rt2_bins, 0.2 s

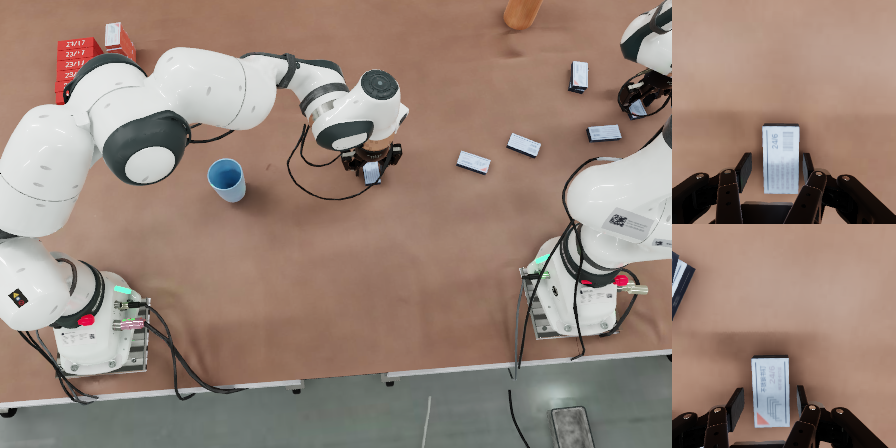R 407 -798 18, -1 -1 -100, 14 -99 0, 58. L 278 -108 16, 0 0 -100, 4 -100 0, 58. Camera -277 4 1184, 34 -2 -94, -8 -100 -1

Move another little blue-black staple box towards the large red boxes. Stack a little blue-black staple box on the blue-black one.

0 128 128 128 128 128 128 89 128 128 128 128 128 128 91
